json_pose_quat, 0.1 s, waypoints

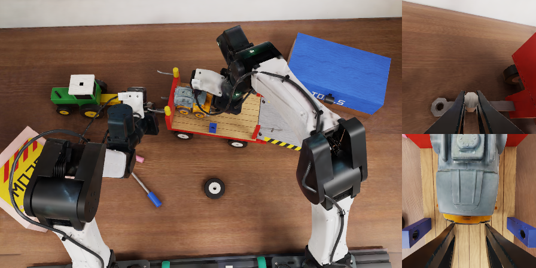R 407 -30 119, 8 35 -94, 98 -21 0, 35. L 441 151 46, 82 -30 -48, -19 -95 26, 14. Camera 23 28 898, 36 -2 -93, -4 -100 0
{"right": {"position": [0.407, -0.030, 0.119], "rotation": [0.113, -0.767, -0.616, -0.140], "gripper": 0.035}, "left": {"position": [0.441, 0.151, 0.046], "rotation": [0.162, 0.861, -0.022, 0.481], "gripper": 0.014}}

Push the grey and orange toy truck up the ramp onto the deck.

{"right": {"position": [0.404, -0.040, 0.128], "rotation": [0.119, -0.763, -0.619, -0.144]}, "left": {"position": [0.421, 0.159, 0.056], "rotation": [0.160, 0.861, -0.023, 0.482], "gripper": 0.040}}
